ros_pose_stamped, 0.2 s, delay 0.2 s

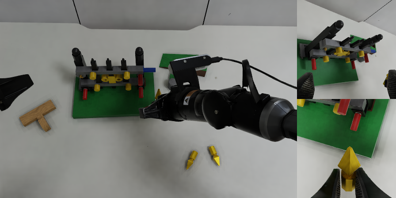R 296 -39 130, 40 45 -80, 37 -88 -31, 14. L 274 237 250, 71 -55 -44, -16 -73 66, 69. Camera 11 -14 700, 47 0 -89, 1 -100 0
right_pose: {position: {x: 0.2959, y: -0.0389, z: 0.1301}, orientation: {x: -0.938, y: -0.143, z: -0.244, w: 0.202}}
right_gripper: {position: 0.0135}
left_pose: {position: {x: 0.2739, y: 0.2371, z: 0.2502}, orientation: {x: 0.844, y: 0.072, z: 0.392, w: 0.358}}
left_gripper: {position: 0.0692}

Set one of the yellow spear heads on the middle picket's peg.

right_pose: {position: {x: 0.3632, y: 0.0429, z: 0.1936}, orientation: {x: -0.828, y: -0.221, z: -0.479, w: 0.192}}
right_gripper: {position: 0.0000}
left_pose: {position: {x: 0.2738, y: 0.2371, z: 0.2503}, orientation: {x: 0.844, y: 0.072, z: 0.392, w: 0.358}}
left_gripper: {position: 0.0699}
